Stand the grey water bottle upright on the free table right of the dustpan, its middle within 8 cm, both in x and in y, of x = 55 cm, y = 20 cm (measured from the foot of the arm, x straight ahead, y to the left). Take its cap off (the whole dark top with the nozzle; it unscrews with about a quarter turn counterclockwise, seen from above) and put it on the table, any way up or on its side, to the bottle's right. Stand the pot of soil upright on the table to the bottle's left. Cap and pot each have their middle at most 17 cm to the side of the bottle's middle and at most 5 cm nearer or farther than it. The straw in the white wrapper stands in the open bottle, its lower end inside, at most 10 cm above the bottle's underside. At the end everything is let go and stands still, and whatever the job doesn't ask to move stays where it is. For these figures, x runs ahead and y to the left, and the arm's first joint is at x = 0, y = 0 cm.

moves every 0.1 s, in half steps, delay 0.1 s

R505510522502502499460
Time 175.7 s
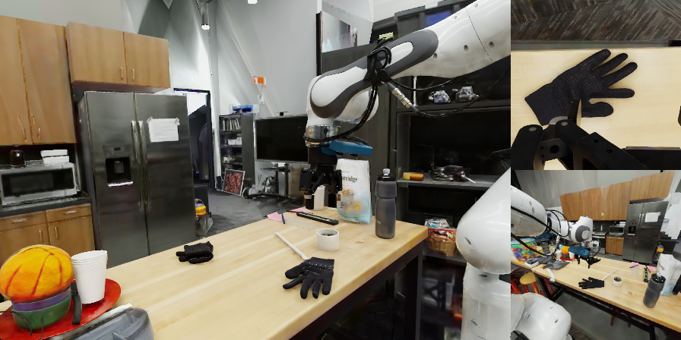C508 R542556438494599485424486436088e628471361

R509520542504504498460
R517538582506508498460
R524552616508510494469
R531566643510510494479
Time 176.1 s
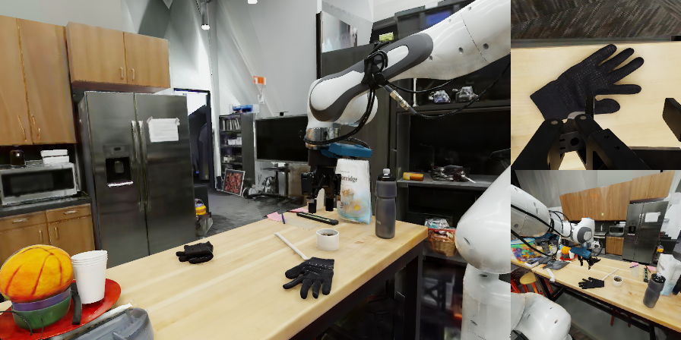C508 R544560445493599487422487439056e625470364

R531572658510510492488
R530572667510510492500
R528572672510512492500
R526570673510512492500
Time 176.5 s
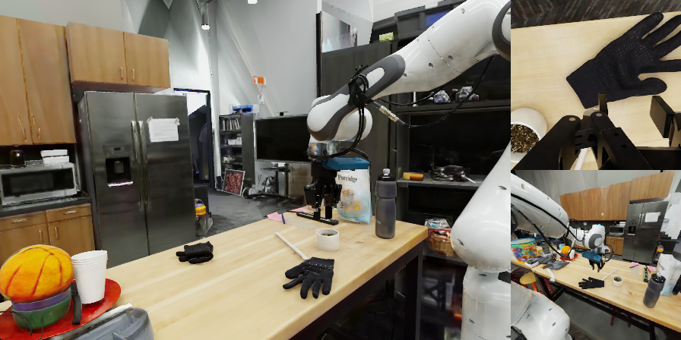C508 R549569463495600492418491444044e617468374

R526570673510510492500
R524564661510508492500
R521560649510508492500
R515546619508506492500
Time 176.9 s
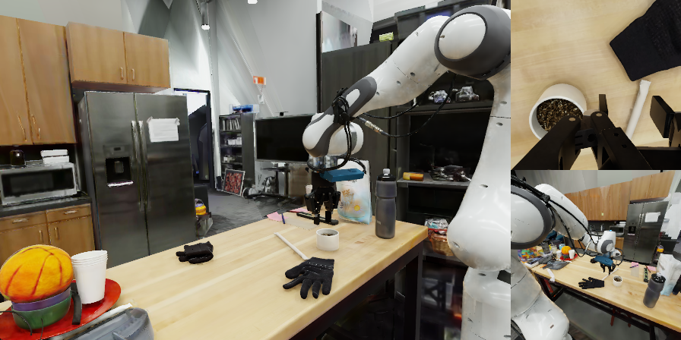C508 R554581487497600497413496450044e607468390

R510532593506504493500
R505516563505500496500
R502504540505498496500
R503496527
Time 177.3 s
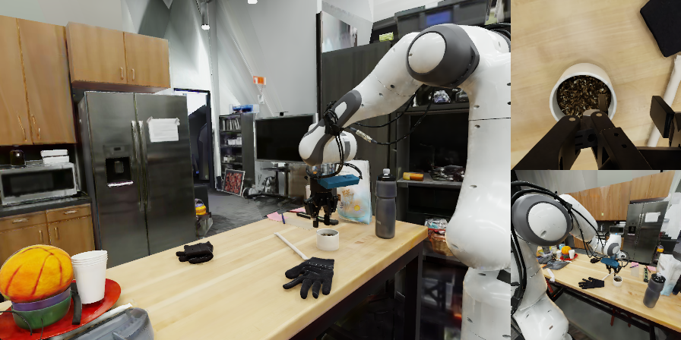C508 R555586496499600498412498453044e602470399

R504494520
R502494516
R504494516
R504496516
R504496514
R504496514
R504496514
R504496514
R504496514
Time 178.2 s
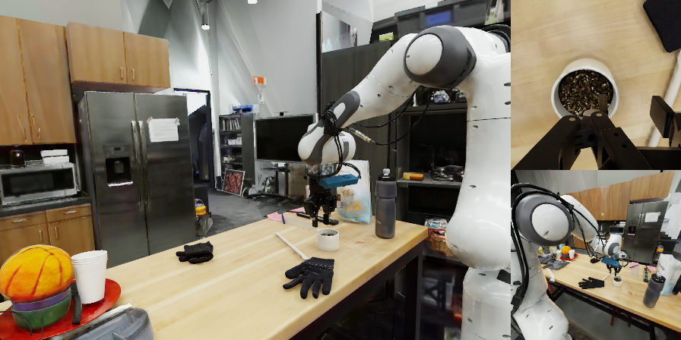C508 R555585497500600499412499452044e601471400

R503496512
R502498510
R503500507
R502502504
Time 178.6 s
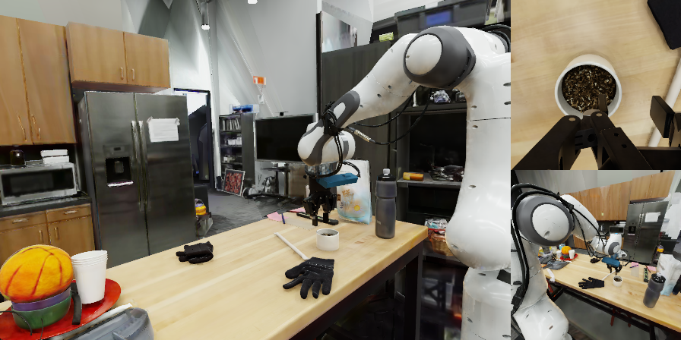C508 R555585499501600500413500451044e601471400

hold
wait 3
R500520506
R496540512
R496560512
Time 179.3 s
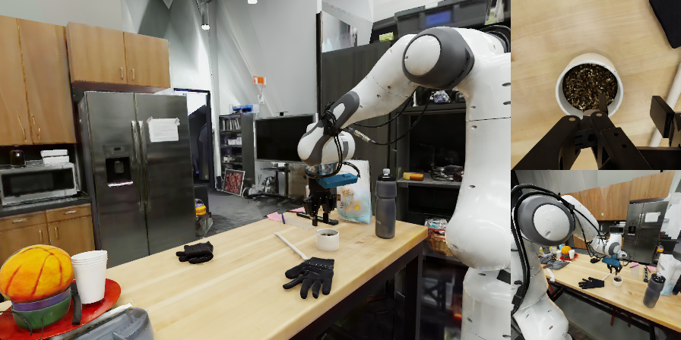C508 R555586499501600500413501452044e600471401

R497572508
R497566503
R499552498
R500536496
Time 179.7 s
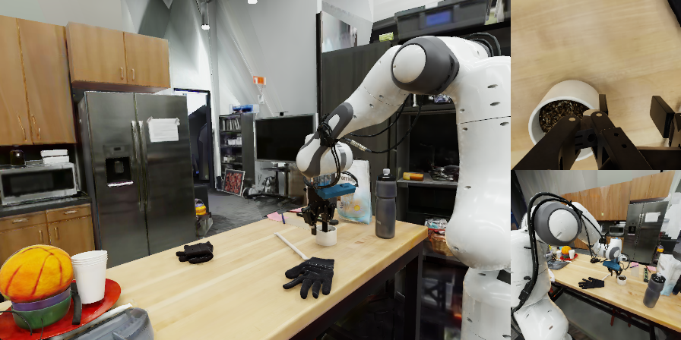C508 R554596501502600500413502451044e597473406

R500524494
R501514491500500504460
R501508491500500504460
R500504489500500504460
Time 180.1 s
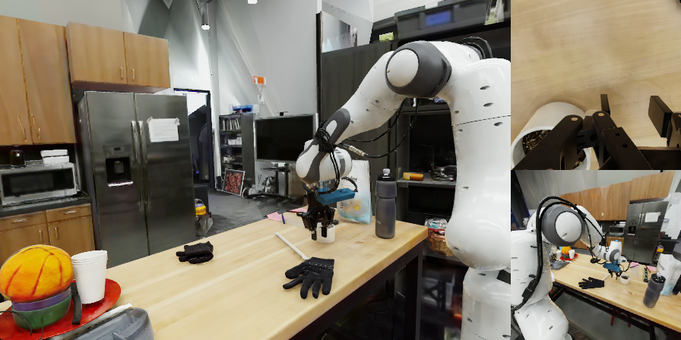C508 R554599502502600500413502451031e596474408

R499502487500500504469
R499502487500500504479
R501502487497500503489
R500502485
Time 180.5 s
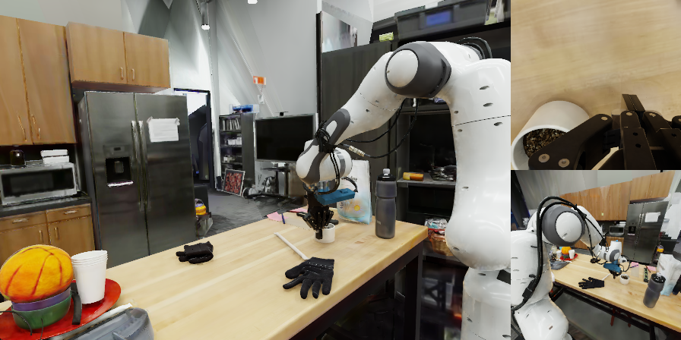C508 R554599502502600501413502451000e596474408

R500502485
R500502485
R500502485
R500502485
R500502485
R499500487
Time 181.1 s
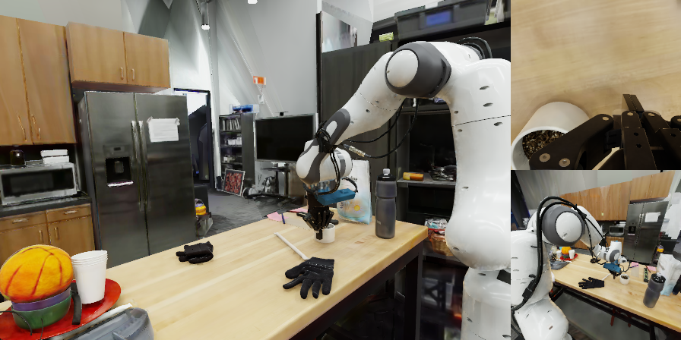C508 R555599502502600500413501451000e596474408

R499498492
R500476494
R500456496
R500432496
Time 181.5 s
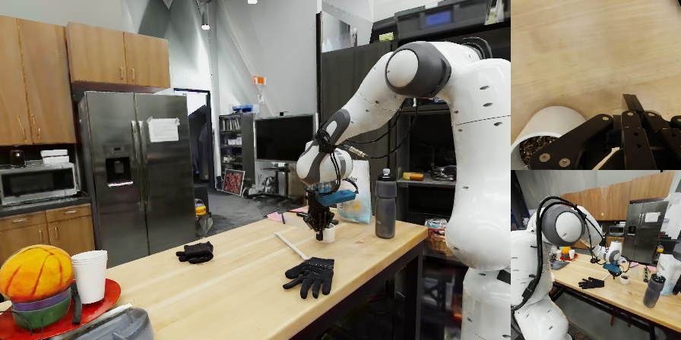C508 R554599501501600500413501451000e596474408

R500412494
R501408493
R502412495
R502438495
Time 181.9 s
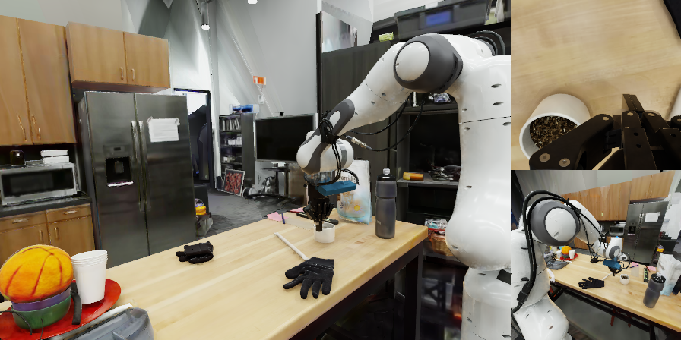C508 R554588501499600500413500451000e599472403

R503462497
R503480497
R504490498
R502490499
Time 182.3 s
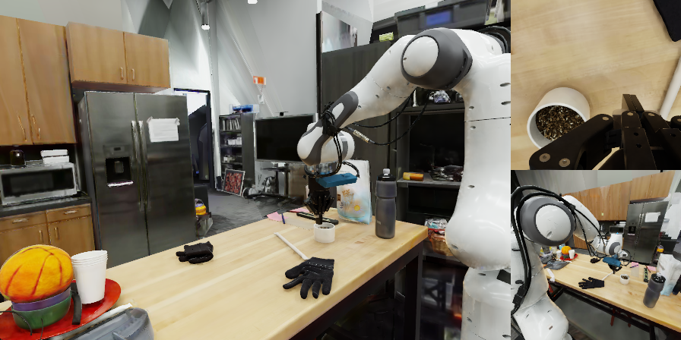C508 R554585501499600501413499451000e601471401

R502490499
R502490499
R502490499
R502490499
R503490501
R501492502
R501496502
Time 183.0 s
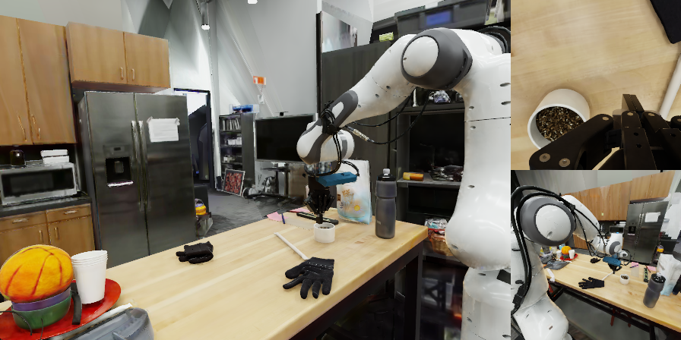C508 R554584500500600499413499451000e601471401

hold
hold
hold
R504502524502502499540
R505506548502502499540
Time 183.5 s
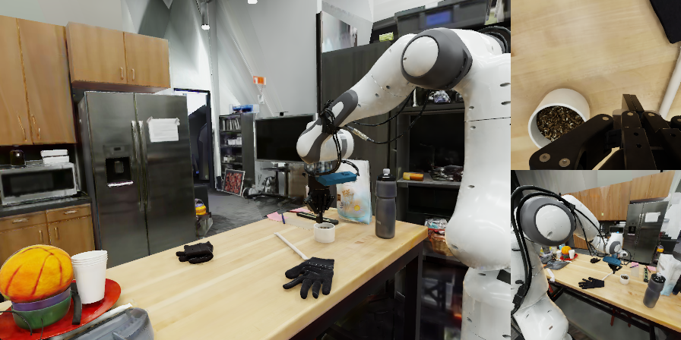C508 R554583500500600499413499451003e600471402

R508514577502502499540
R510522598499500498532
R508540598499498498522
R503552592497498499513
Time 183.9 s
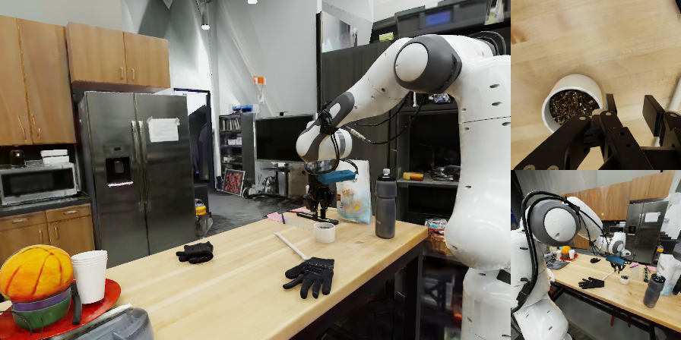C508 R556583509500600501412501452036e599473406

R497566566
R492574542
R489568526
R487560521
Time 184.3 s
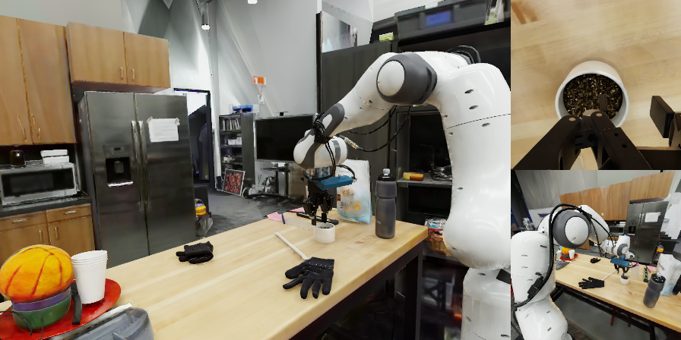C508 R558593517503600498413502451044e594478415

R488546518502500506500
R488536518505500507500
R489524515505500507460
R489516515505500507460
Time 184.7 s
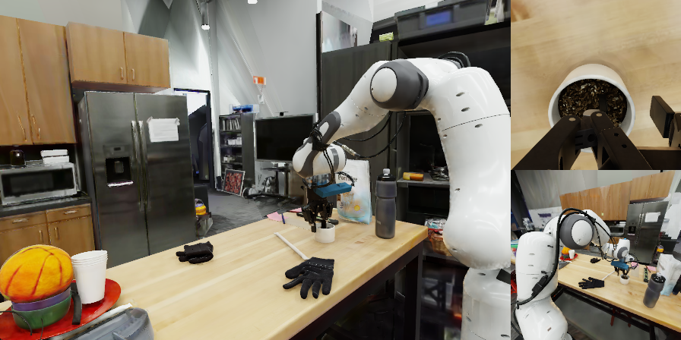C508 R557597517503600498413502451043e593480418

R490512513505500507460
R490510513505500507469
R490510513503500507479
R489510511503500507489
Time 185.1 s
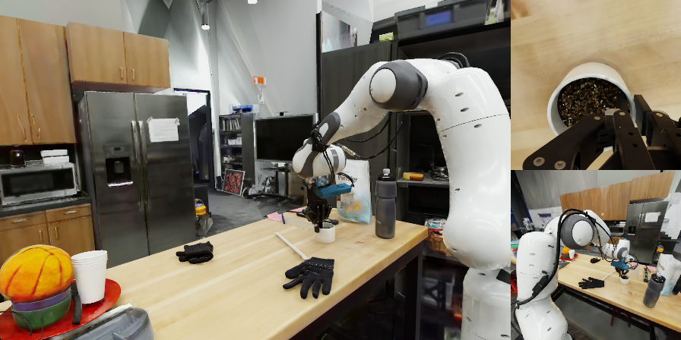C508 R557598518503600499413502451007e592480418

R493512509502500506493
R493512509502500506493
R493512509502500506493
R493512509502500506493
R493512509502500506493
R493512509502500506493
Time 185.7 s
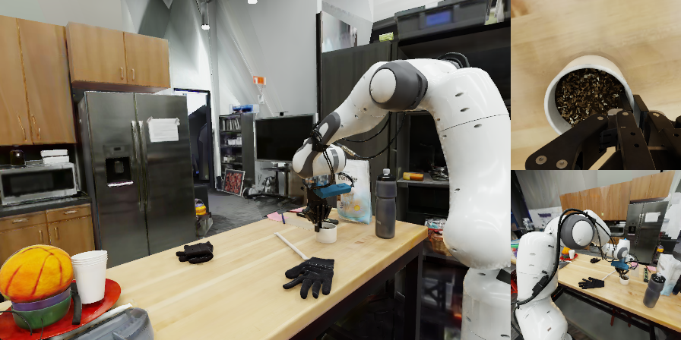C508 R557598518503600499413501451007e592480418

R492512508
R494492507
R494472507
R493448505
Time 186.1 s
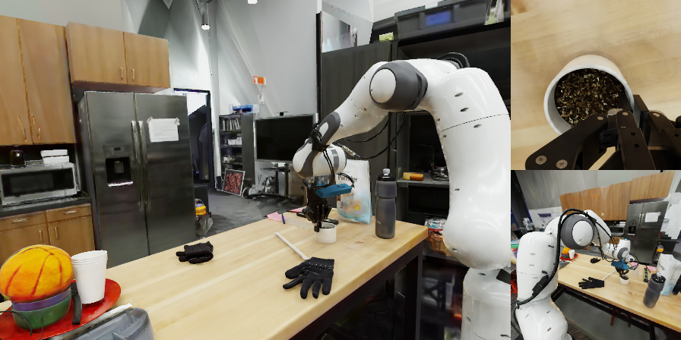C508 R557598518501600499413500451007e593480418

R495424504
R497412499
R502406490
R505426487
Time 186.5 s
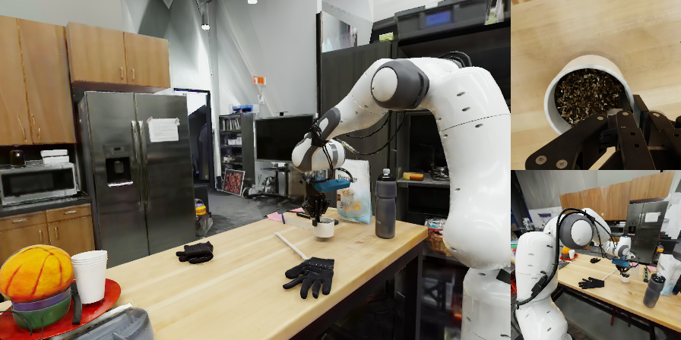C508 R555590521500600501413500451007e593479417

R506448484
R509468485
R509478485
R509480485
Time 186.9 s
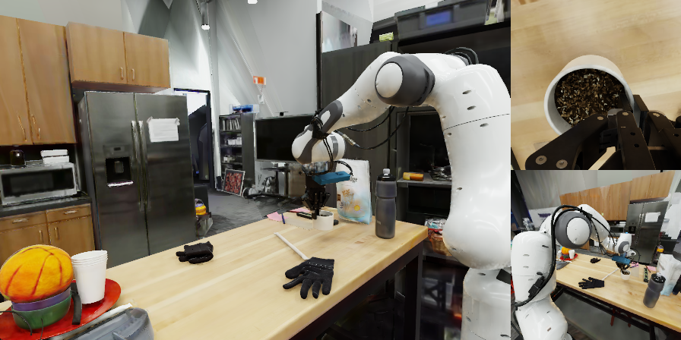C508 R555586521499600501413500451007e594478415

R507480486
R507480486
R507480486
R507480486
R507480486
R506480489
R506482493
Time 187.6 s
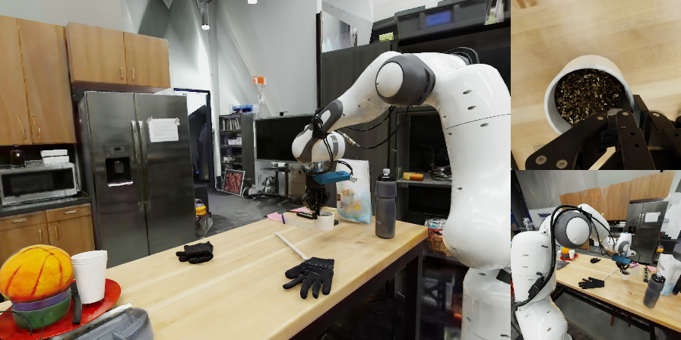C508 R555585519499600499413499451007e595477414

R505488496
R504496498
R504502500
R504506500
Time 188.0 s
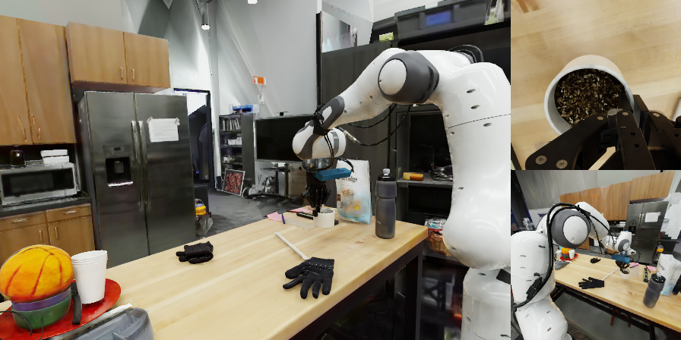C508 R556583519499600499413499451007e595477413

R504506500
R503506501
R503506501
R503506501
R503506501
R503506501
R503506501
R501506502
R500506500
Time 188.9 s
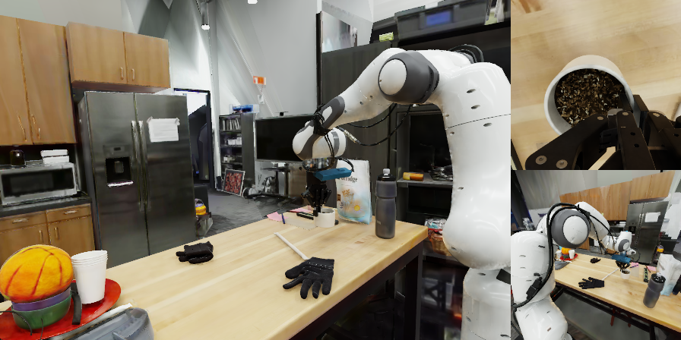C508 R556583519500600499413500451007e595477413

R500506500
R500506500
R480506484
R460506467
R426506437
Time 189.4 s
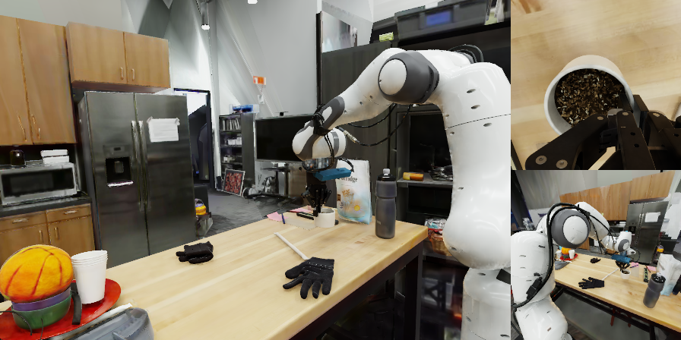C508 R555583518500600499413500451007e595477413

R399502414
R377496391
R367492378
R363490373
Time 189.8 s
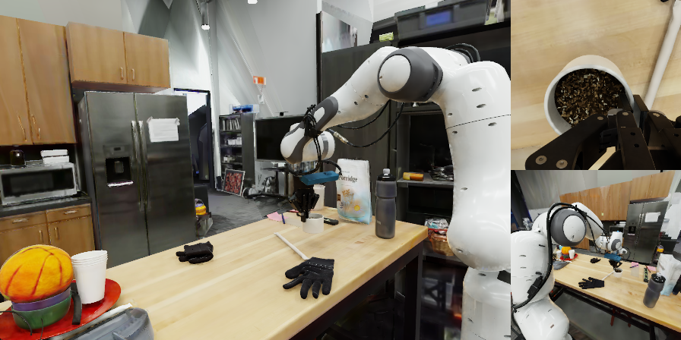C508 R537585504502600498413500451007e592476409

R365492374505502502493
R366494376506502504493
R368496379506502504493
R367496382506502504493
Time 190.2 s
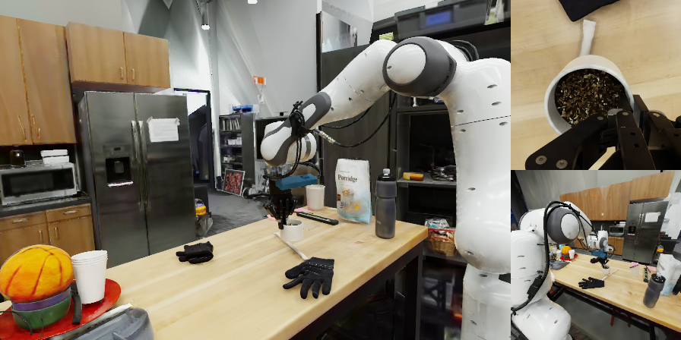C508 R516584485502600498413501450007e589474403

R365496383504502505493
R364496385504504505493
R358496388504504505493
R352498393504502505493
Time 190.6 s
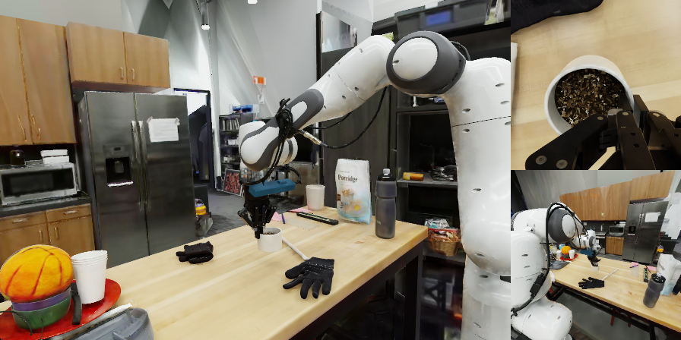C508 R497583465502600499413501451007e585475400

R346500395
R342504396
R342506396
R348518400
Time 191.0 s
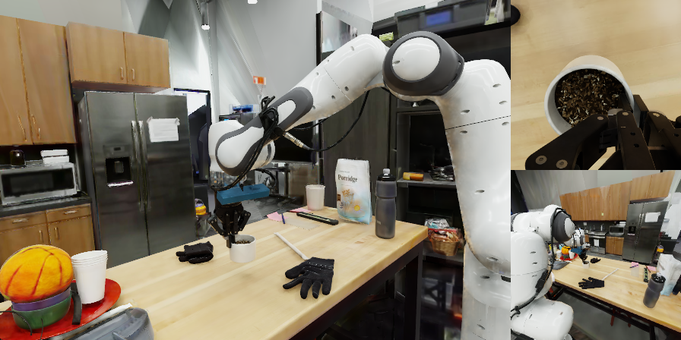C508 R476582446500600501413500450007e578477398

R356528404
R385556431
R411580452
R445580482
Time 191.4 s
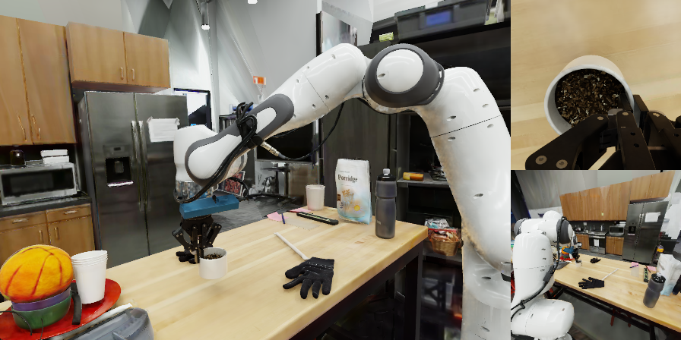C508 R459588432501600501413501450007e568483398

R462572498
R471552508
R475538508500504504493
R477522507500504504493
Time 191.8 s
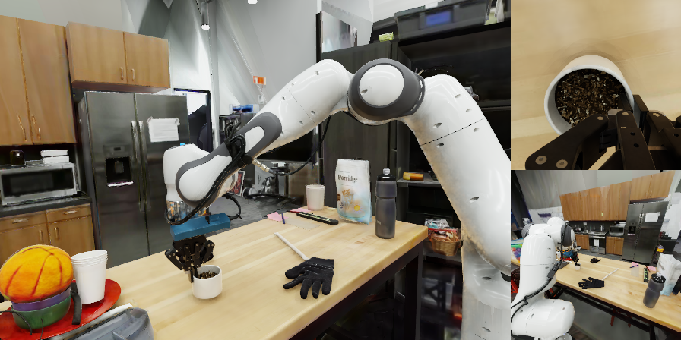C508 R458598431503600500413502451007e563487400

R477510507500502506493
R479510507500502506493
R480510504
R480510504
R480510504
R480510504
R480510504
R480510504
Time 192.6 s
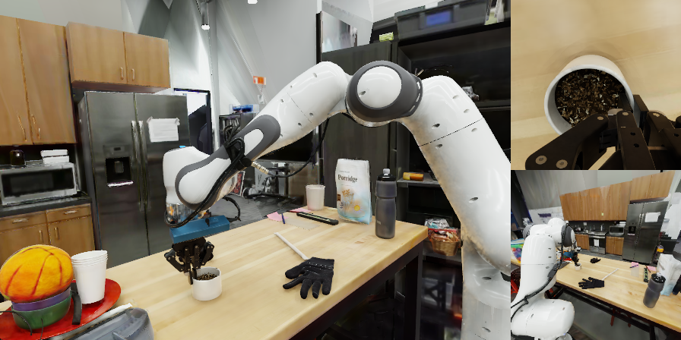C508 R457598431502600500413502451007e562488400

R484510504
R488510503
R490510502
R492510501
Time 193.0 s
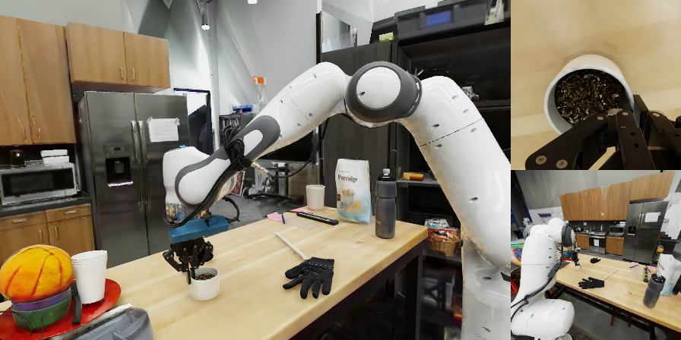C508 R455598432501600501412501452007e562488401

R492510501
R494510500
R494510500
R494510500
R494510500
R494510500
R494510500
R494510500
R496510500
R496510500
R497510499
R497510499
R497510499
R497510499
R497510499
R497510499
R497510499
R497504499498500501529
R497498499498500501529
R497492499498500501528
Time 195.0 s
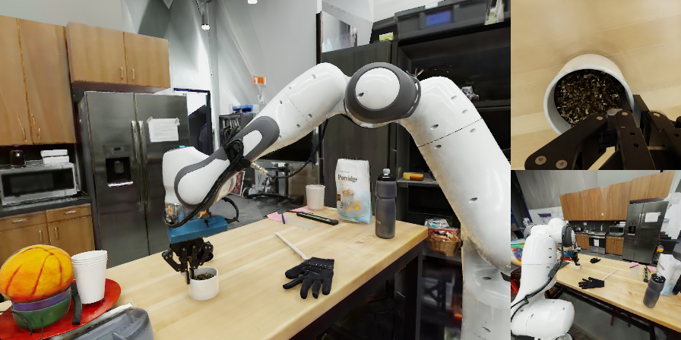C508 R454599432500600501412500452018e561488401

R504484498497500499519
R508454499498500496509
R509426496
R519388499
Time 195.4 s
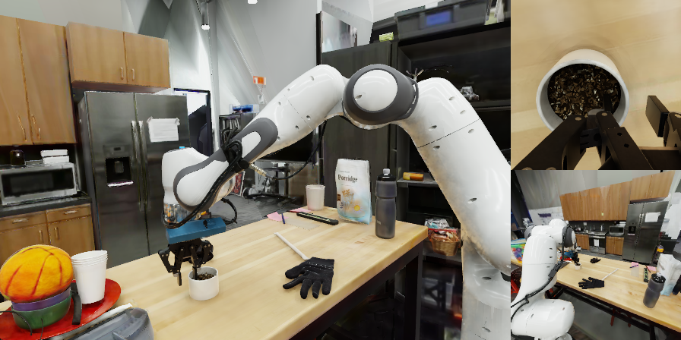C508 R452597433498600501412499452037e562488401

R534358499498500494500
R579350517496506495540
R618354533495510493540
R661378550493514494540
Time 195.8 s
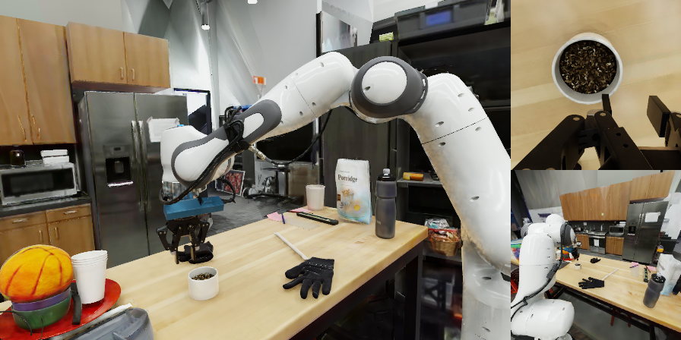C508 R455580438497600504411499455048e567484399

R692402557491516493540
R712418557491516493531
R719426554491516495521
R717426549490516496512
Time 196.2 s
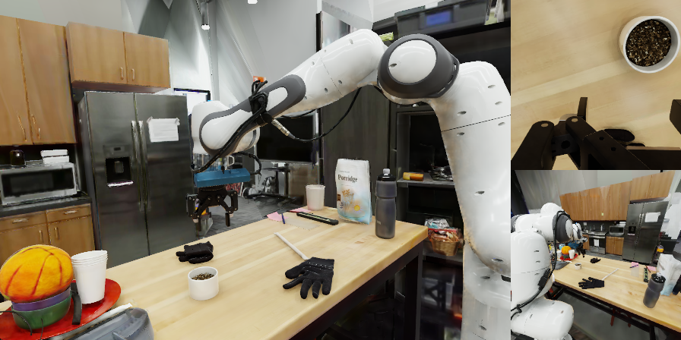C508 R473569451499600504407500463081e579476397

R714428541490516498500
R711428538488516498500
R705428536489516500500
R703430535489516500500
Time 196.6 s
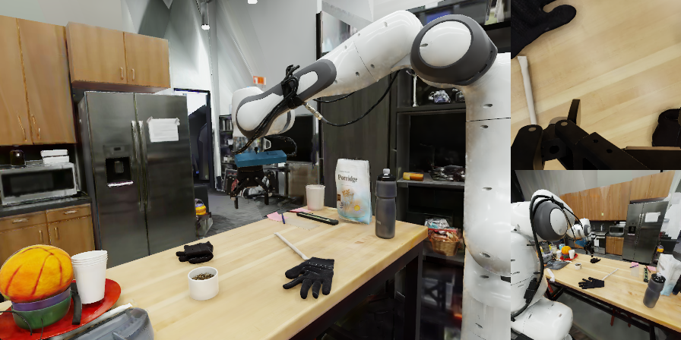C508 R504558468501600505403502474088e595470392

R697430535487516501500
R694432534488516503500
R688434535488516503500
R686434536490514502500
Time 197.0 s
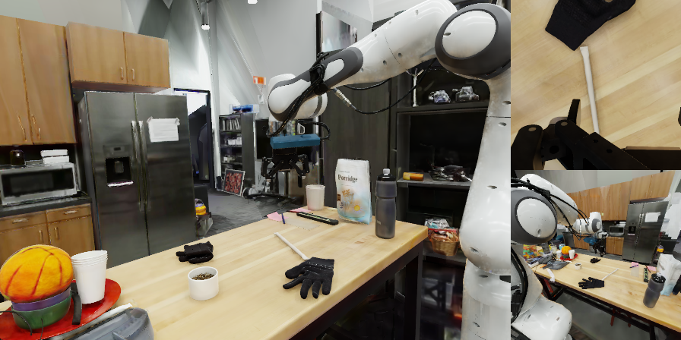C508 R530548482501600504401501485088e606468387

R681436535490514502500
R678436539490514502500
R675434542491514499500
R671436546491510499500
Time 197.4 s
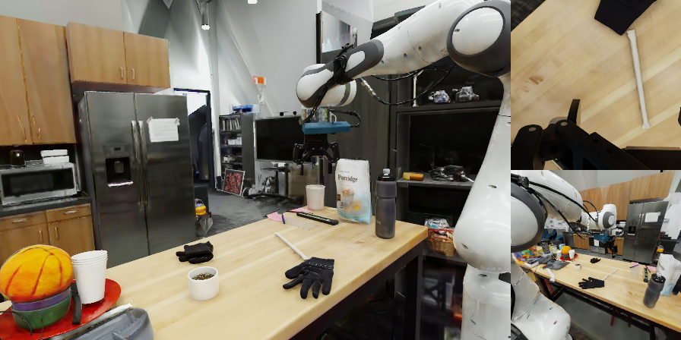C508 R556540493500600503400500496088e612467385

R665440548491508499500
R661448548491506499500
R656456552491506499500
R650466553490502498500
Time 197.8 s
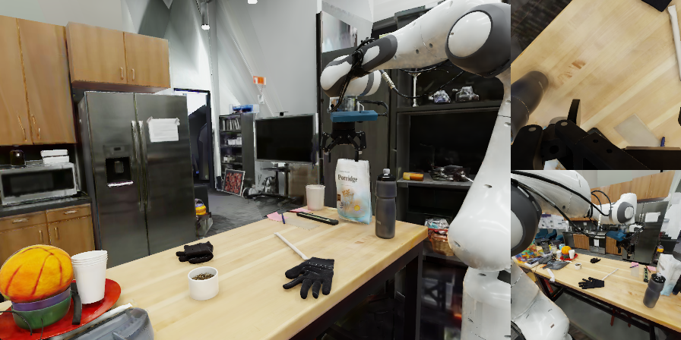C508 R581533505499600504400499503088e614468387

R644472555490500498500
R640478555489498500500
R635480554489498500500
R625486552488498503500
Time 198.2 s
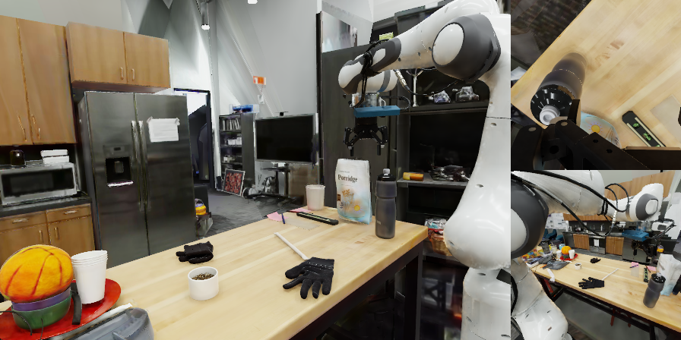C508 R605530516503600505400502506088e613469394

R614492550490496506500
R585516538490496506500
R563538526490496508500
R529548507490494508500
